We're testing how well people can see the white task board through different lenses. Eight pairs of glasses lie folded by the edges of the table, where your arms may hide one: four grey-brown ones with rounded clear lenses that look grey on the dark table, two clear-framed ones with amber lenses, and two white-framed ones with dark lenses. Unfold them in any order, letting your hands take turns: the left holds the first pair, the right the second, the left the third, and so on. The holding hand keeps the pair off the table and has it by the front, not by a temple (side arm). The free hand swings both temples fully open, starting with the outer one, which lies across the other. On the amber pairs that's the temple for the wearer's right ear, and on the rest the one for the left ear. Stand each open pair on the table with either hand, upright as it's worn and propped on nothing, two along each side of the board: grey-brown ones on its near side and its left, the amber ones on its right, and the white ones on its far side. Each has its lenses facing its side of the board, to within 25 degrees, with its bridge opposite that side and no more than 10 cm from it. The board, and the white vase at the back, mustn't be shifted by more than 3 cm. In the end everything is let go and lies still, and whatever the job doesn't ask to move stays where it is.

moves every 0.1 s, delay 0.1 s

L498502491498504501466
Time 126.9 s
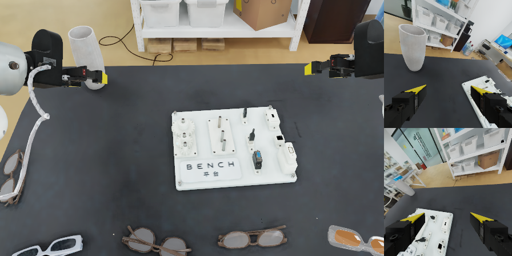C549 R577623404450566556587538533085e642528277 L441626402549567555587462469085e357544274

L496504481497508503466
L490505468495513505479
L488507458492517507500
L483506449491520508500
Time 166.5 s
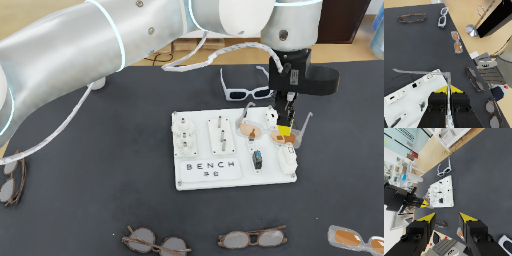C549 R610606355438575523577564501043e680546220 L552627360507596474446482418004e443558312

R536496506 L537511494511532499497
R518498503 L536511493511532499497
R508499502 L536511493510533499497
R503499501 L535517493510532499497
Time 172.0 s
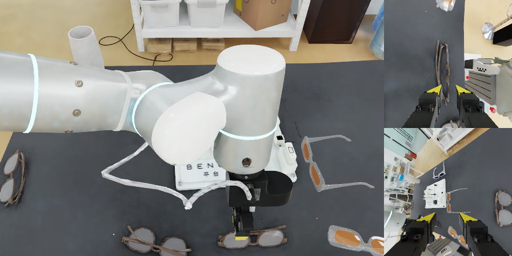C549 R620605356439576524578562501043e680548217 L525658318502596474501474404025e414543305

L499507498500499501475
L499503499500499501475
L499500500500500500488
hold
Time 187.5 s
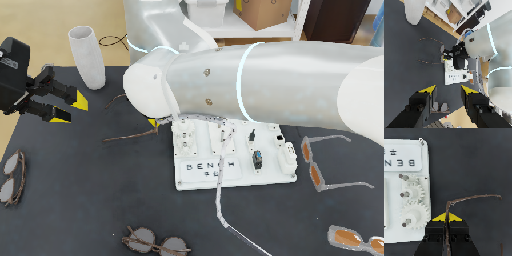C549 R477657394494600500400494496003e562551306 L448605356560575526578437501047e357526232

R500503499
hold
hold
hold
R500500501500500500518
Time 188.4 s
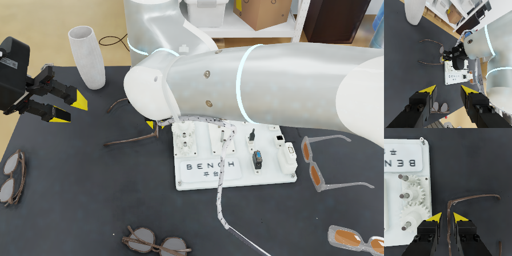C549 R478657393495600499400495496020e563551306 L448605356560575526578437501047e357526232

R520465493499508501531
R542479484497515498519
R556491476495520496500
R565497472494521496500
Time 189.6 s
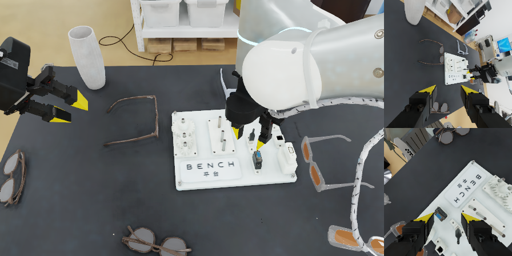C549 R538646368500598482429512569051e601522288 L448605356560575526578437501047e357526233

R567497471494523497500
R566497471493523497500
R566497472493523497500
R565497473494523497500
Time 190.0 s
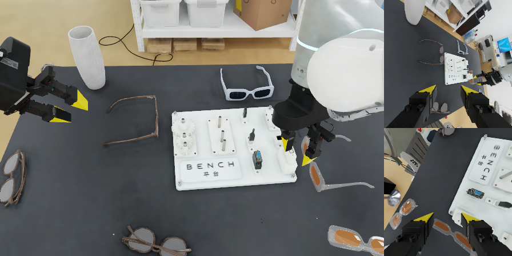C549 R566645355497596473460524588051e619518278 L448605356560575526578437501047e357526233

R566497473495523497500
R565497472494522497500
R565497471494523498500
R564498473495523498500
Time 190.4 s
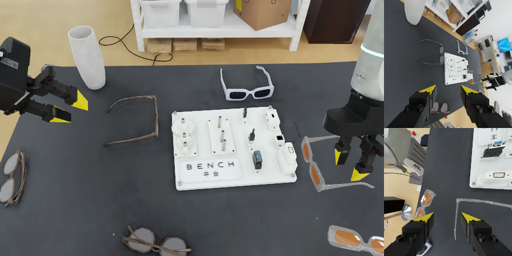C549 R592644345494594467492532594051e637519266 L448605356560575526578437501047e357526233

R564498472494523498500
R563498472494523498500
R562498473495523499500
R561498473495523499500
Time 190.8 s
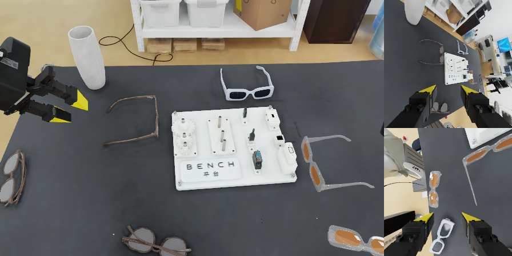C549 R617644334488592462524539589051e657526252 L448605356560575526578437501047e357526233

R561499473495524499500
R550509474496520500500
R539518474498516501500
R520523477498510500500
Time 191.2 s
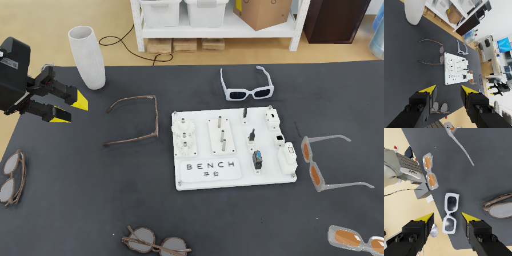C549 R638646324480590462549543576051e673537237 L448605356560575526578437501047e357526233

R505523482499504501500
R498513490
R499505494
hold
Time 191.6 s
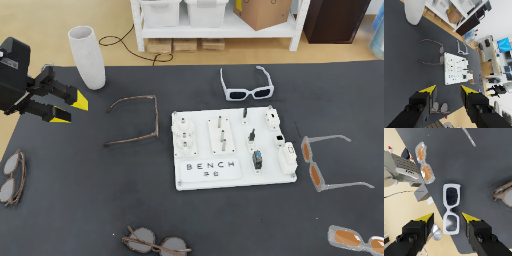C549 R639652320479590462551544574051e677541233 L448605356560575526578437501047e357526233

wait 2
R499510497499501501500
R497521495
R497524490498501501500
R496522488
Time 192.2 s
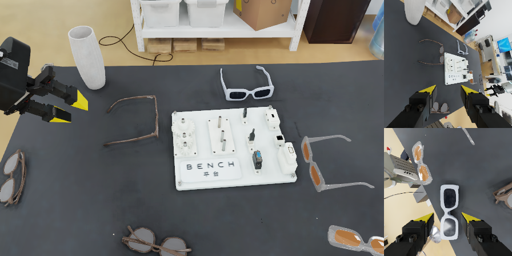C549 R638657319477590462552544573051e676540234 L448605356560575526578437501047e357526233

R497517492
R497514492
R498511493
R498510494
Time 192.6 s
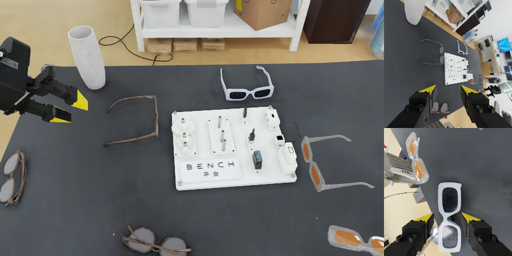C549 R637662317476589462552545573051e675539236 L448605356560575526578437501047e357526233

R499506496500500500460
R500503497499500500460
R499501499500501500463
R500500500500500500481
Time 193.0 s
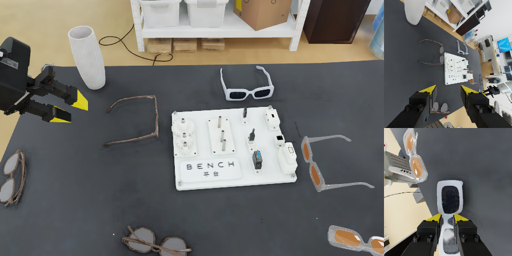C549 R636664316476589462552545573020e675539236 L448605356560575526578437501047e357526233

R500500499500500500482
R500500500500500500482
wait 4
R499488500
R499475500
R492463507501502501490
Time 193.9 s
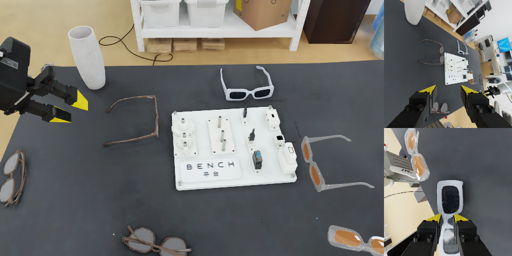C549 R637662314477589460552546572020e676539235 L448605356560575526578437501047e357526233

R485458511502503502490
R467463517501506504490 L505498501500501500500
R452468520500509506490 L510497502499501501500
R444475521498510506490 L518494503498502501500
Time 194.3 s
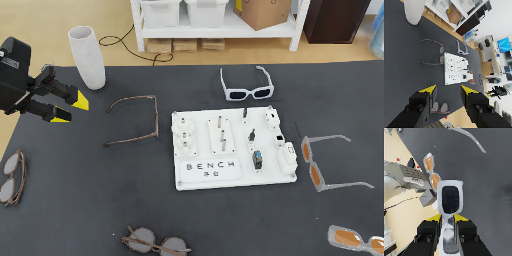C549 R627648317469587461556549567020e677541231 L449605356560576525578438501047e357526234

R440479522498511506490 L524491505498503501500
R439481521497511506490 L529489507498504502500
R439482519497511506490 L534488508498504502500
R439482519497511505490 L537485509498504502500
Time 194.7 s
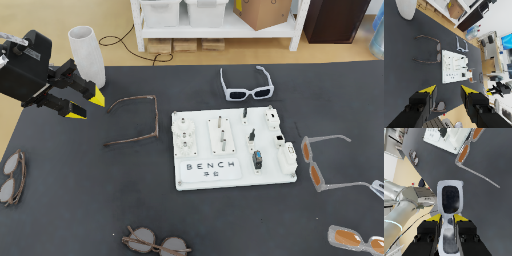C549 R603640325453581465561558554020e670534240 L457603358559578520580440502047e357527241

R439482518497511505490 L539485508497504502500
R438482519497510505490 L540485509497504502500
R438483519497510505490 L540485510498505502500
R438483520497511505490 L540485510498505502500
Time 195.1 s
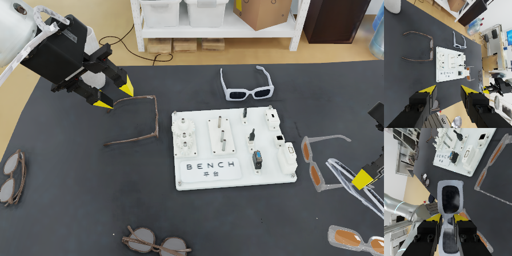C549 R578633333440574470563567540020e659526250 L471600360557581513582443502047e359529253

R438483519498511505490 L540484509497504502500
R437483518498511505490 L541485509497504502500
R436483517497511506490 L541486509497504501500
R436483517497510506490 L539492508498504501500
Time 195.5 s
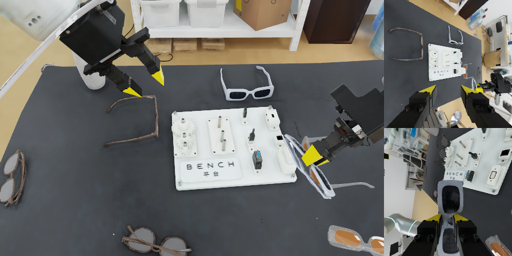C549 R553625341428567480562574525020e645519258 L485595363554584506584446502047e364531266

R437483518497511506490 L537498507498503501500
R436483518497511506490 L532505504498503501500
R435484517497511505490 L528510503
R439485516498510505490 L522514501
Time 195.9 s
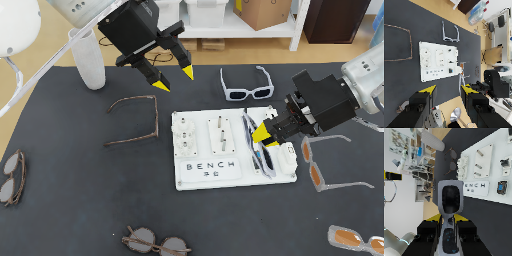C549 R529618349419558491557581509020e632515265 L497596366553585502585447500047e370534277

R443485513498508505490 L517515500499501501500
R458489509499506504490 L512513499
R470493507500504502490 L509509499
R485497504 L505504499
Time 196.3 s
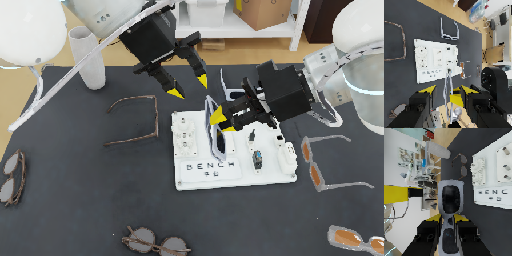C549 R509613355415552500552585500020e620514270 L503601366552585501585448500047e374535282

R494498501 L502501499
R499499500
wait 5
L509507499500498498500
L518514499501496496500
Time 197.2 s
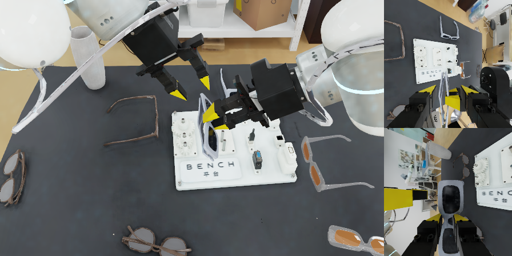C549 R508613355415552500552585500020e618513271 L504601366553585501585447500047e374536283

L519521496
L515522495
L511517499
L509514500
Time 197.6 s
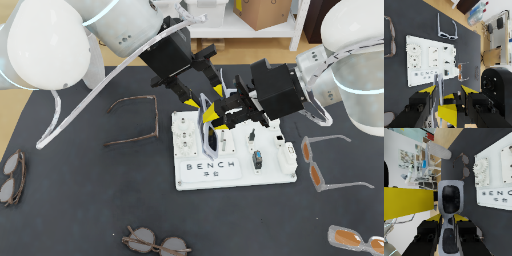C549 R508613355415552500552585500019e618513271 L510607366555583503583445502047e376538287

L500511503
L491510505
R499498500 L486510510
R499498500 L485510514
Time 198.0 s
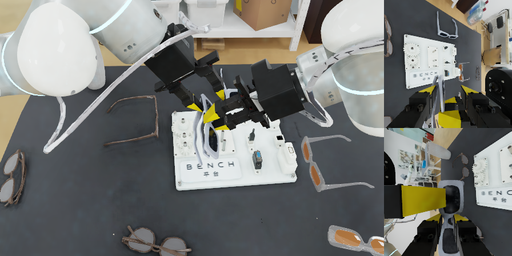C549 R508613355415553500553585500019e618513271 L511611367555583503583445501047e377539289

R499498500 L487502512
L488494507
L499489491
L508487478
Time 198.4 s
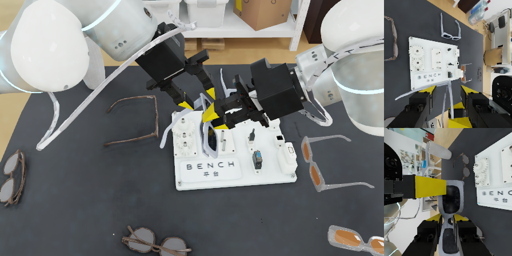C549 R507612355415552500552585500019e618513271 L507611369555583503583445503047e376540288

L512499480
L510510491
L496516511
L486516523
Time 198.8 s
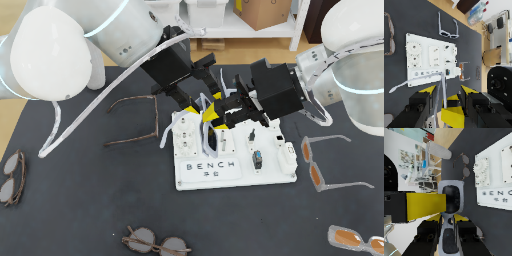C549 R507612355415552500552585500019e618513271 L510611365555583503583445501047e376539287

L485510527
L489506522
L491494508
L487483501
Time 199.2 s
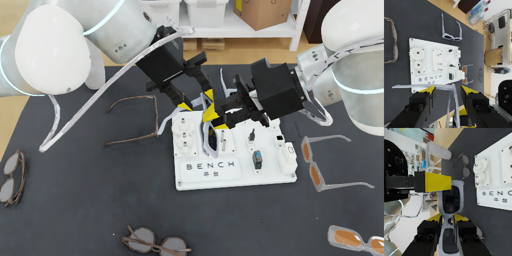C549 R508612355415552500552585500019e618513271 L506615371555584502584445502047e376541289

L485473488
L486469475
L495476452
L503483437
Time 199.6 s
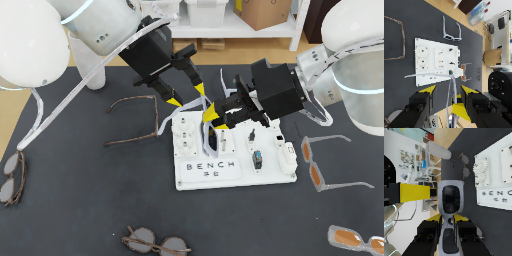C549 R508612355415552500552585500019e618513271 L501606365555583503583445503047e372536281

L508491440
L509494452
L505496475
L502498490
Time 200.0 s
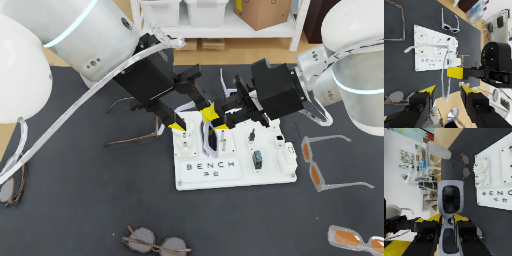C549 R508612355415552500552585500019e618513271 L504603345555583503583445502047e368531271

L500498499
L499498501
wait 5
L511505501499501500500
L522510503497501500500
L524515502
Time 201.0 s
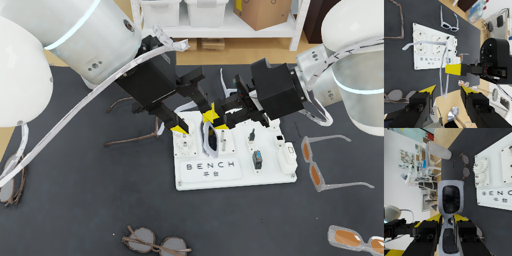C549 R508612355415552500552585500019e618513271 L506603346555583502583445503047e369531272

L519517500
L512516499
L509514499
L500512497
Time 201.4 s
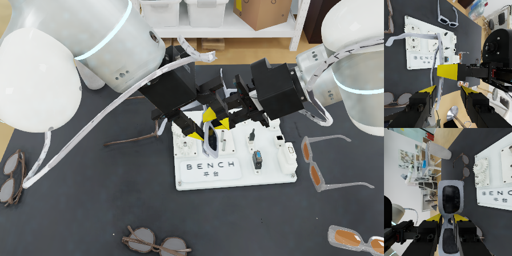C549 R508612355415552500552585500019e618513271 L512608346555583501583445503047e373533278

L492511494
L488512489
L488512486
L488503488
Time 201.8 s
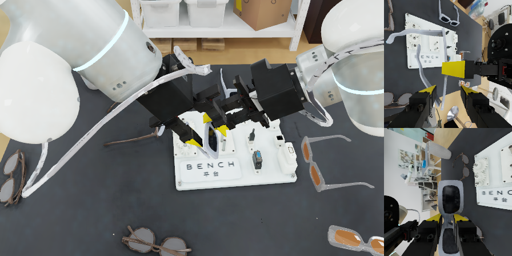C549 R508613355415552500552585500019e618513271 L510611343556583501583444503047e371533277

L488495492
L498490511
L508490525
L511501521
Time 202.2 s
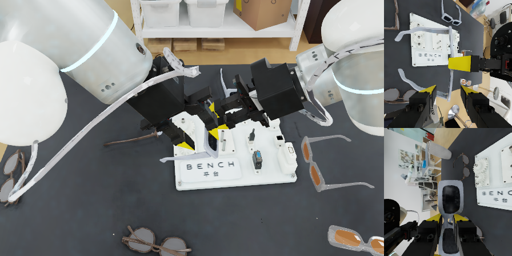C549 R508612355415552500552585500019e618513271 L508610344555584500584445503047e370532275

L510511508
L499517486
L489516472
L488512473
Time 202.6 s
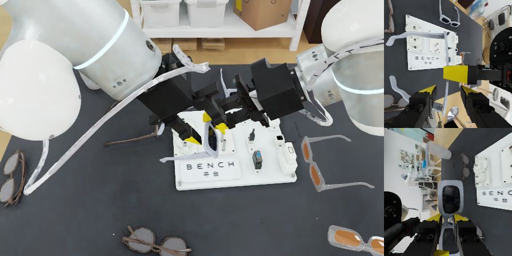C549 R508612355415552500552585500019e618513271 L510612345556583501583444503047e372534278

L491508480
L490496492
L487486499
R501500502 L488478507
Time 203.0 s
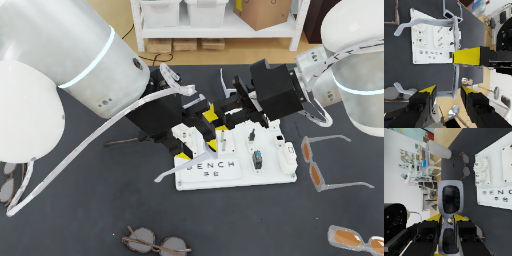C549 R507613355415552499552585500019e618513271 L506613339555583500583445503047e369532273

L491474514
L497476517
L504478516
L505487509
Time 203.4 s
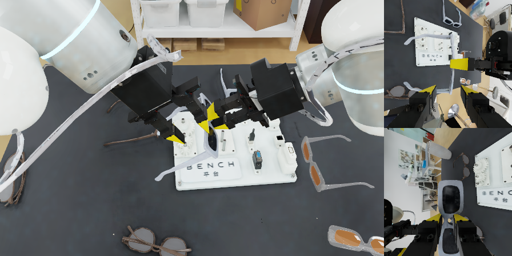C549 R507612355415552500552585500019e618513271 L503603344555584500583445503047e368530269

L504494503
hold
hold
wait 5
L504509503502502500479
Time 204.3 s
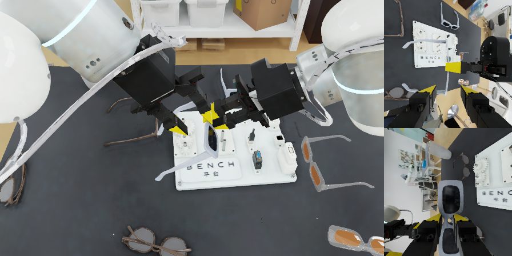C549 R508612355415552500552585500019e618513271 L504602344555583500583445503047e369530270

L508517505504505499479
L509521503502504499482
L508521502500501499493
L507517500
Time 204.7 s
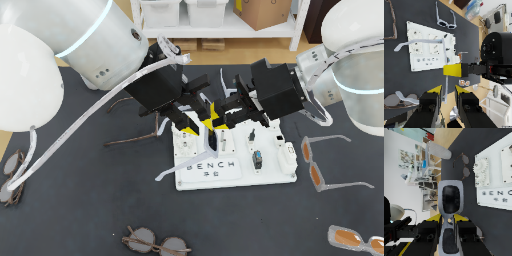C549 R508612355415552500552585500019e618513271 L507606346557582502582444497022e370532275

L507515499
L504510500499500501488
L501506500500500500488
L499501501501500500485
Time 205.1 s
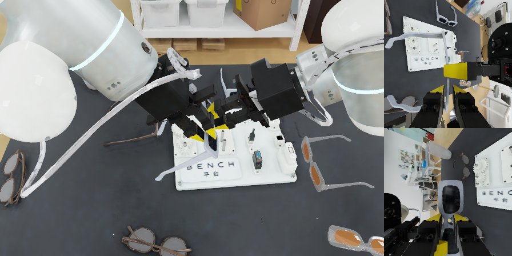C549 R508612355415552500552585500019e618513271 L510611346557582501582443497009e371534278

L499501500500500500491
hold
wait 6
R499500500500500500526
R499500500500500500526
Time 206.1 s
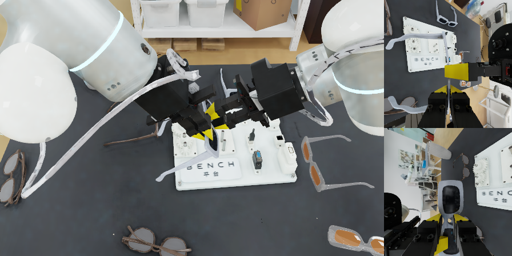C549 R508613355415552500552585500021e618513271 L509611346557582501582443497004e371534278

R500500500500500500521
hold
hold
hold
